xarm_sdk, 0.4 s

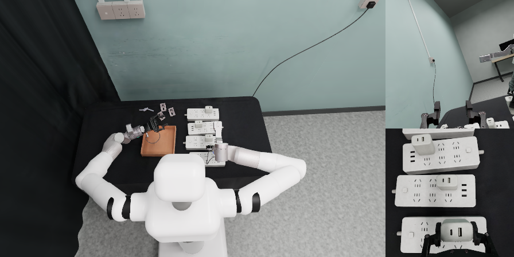R 374 -170 132, 53 4 -85, -3 -100 -6, 48. L 485 102 259, 19 -92 33, -90 -30 -32, 43. Camera -197 -34 1317, 51 -2 -86, -5 -100 -1
right.set_servo_cartesian([374.3, -170.0, 132.3, -176.0, -32.1, -3.7])
right.set_gripper_position(577)
left.set_servo_cartesian([484.9, 101.9, 258.7, -43.5, -62.6, 148.3])
left.set_gripper_position(522)

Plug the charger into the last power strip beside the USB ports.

right.set_servo_cartesian([361.0, -172.2, 111.5, -179.4, -31.8, -2.9])
right.set_gripper_position(35)
left.set_servo_cartesian([484.9, 101.8, 258.8, -43.4, -62.6, 148.2])
left.set_gripper_position(536)
